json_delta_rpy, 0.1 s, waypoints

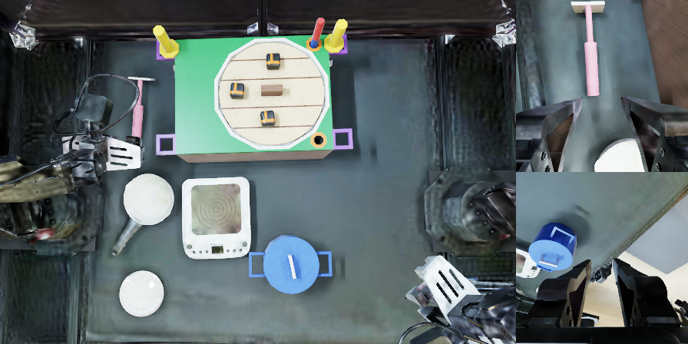R -148 -255 250, -19 29 -94, -82 -57 -1, 24. L 148 294 95, 46 -11 -88, -14 -99 5, 43. Camera -1 0 851, 11 1 -99, 0 -100 -1

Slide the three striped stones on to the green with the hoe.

{"right": {"position": {"x": 0.6, "y": 0.0, "z": -0.6}, "rotation": {"roll": 0.3, "pitch": 0.3, "yaw": 0.6}}, "left": {"position": {"x": 43.0, "y": 9.6, "z": -2.9}, "rotation": {"roll": 2.5, "pitch": -5.5, "yaw": 2.6}, "grip": 0.71}}
